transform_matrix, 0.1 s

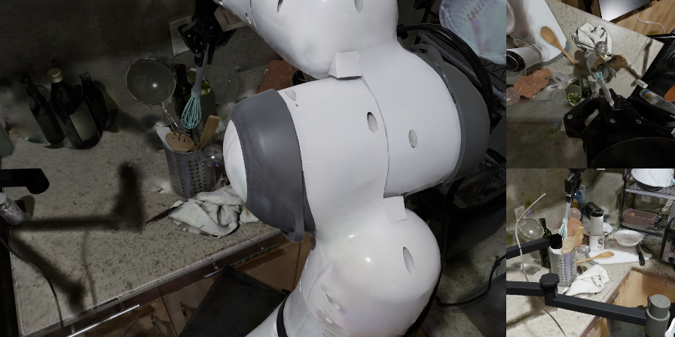R 383 428 383, -8 25 -97, -92 36 17, 19. Camera -206 -2 874, 58 31 -76, 47 -88 0
matrix: -0.385 -0.919 -0.080 0.383 -0.902 0.356 0.245 0.428 -0.197 0.167 -0.966 0.383; gripper: 0.019

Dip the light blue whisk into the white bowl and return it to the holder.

matrix: -0.377 -0.922 -0.082 0.383 -0.905 0.348 0.246 0.428 -0.199 0.167 -0.966 0.373; gripper: 0.000
